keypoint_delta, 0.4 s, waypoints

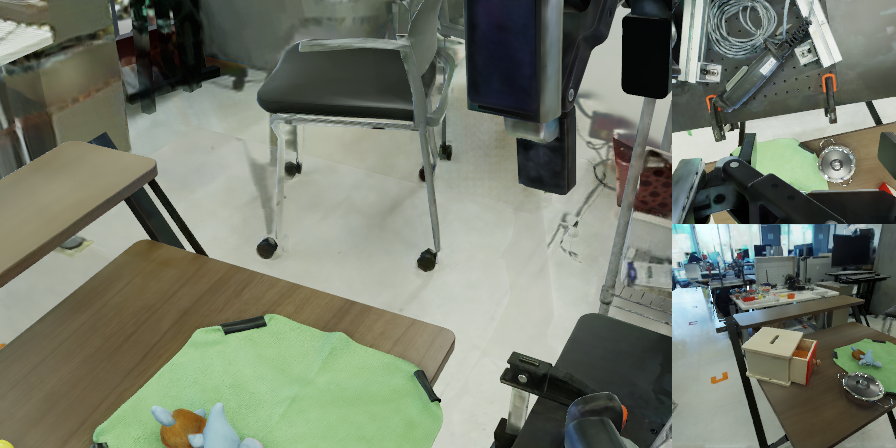R 115 156 314, 17 98 0, -65 12 -75, 89. Camera 601, 0 54 84, 100 0 0

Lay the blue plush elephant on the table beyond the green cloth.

R424621586472509511496498492
